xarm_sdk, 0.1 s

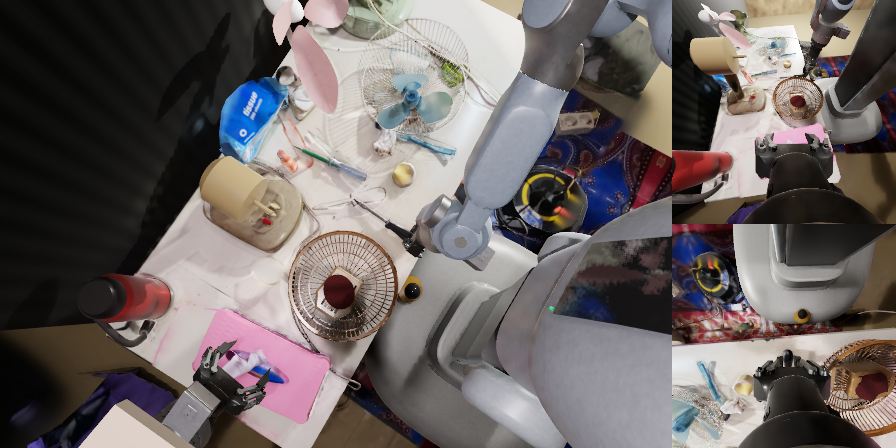R 220 -82 23, 17 0 -99, 3 100 0, 23. L 347 280 210, -4 -47 -88, -100 9 0, 74. Camera 274 124 1071, 9 -14 -99, -84 -55 0
right.set_servo_cartesian([219.6, -82.4, 23.4, 179.8, 9.7, 178.3])
right.set_gripper_position(192)
left.set_servo_cartesian([346.9, 280.4, 209.9, 179.9, -28.1, -95.0])
left.set_gripper_position(607)

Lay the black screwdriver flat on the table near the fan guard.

right.set_servo_cartesian([218.9, -80.1, 17.6, 179.7, 9.7, 178.0])
right.set_gripper_position(103)
left.set_servo_cartesian([347.1, 280.5, 210.0, 179.9, -28.1, -95.0])
left.set_gripper_position(612)
